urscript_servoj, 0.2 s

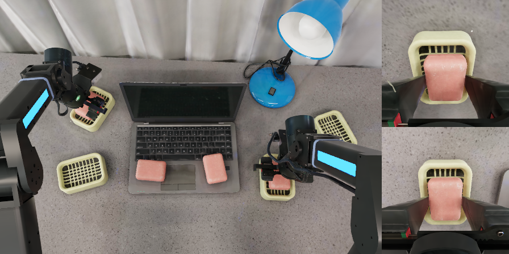R joints -2 121 57 -26 -1 2, 315 -261 39, 0 0 -100, 7 100 0, 55. L joints 4 152 116 -42 6 32, 531 272 37, 19 -9 -98, 48 88 1, 55. Camera 152 -3 844, 36 -2 -93, -2 -100 2
servoj([-0.0299, 2.1116, 0.9968, -0.4483, -0.0128, 0.0405]) # right
rq_move(87) # right
servoj([0.0720, 2.6507, 2.0239, -0.7405, 0.0990, 0.5663]) # left
rq_move(87) # left

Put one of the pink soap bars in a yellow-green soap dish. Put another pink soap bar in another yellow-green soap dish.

rq_move(210) # right
servoj([0.0734, 2.6546, 2.0254, -0.7312, 0.1259, 0.5627]) # left
rq_move(210) # left
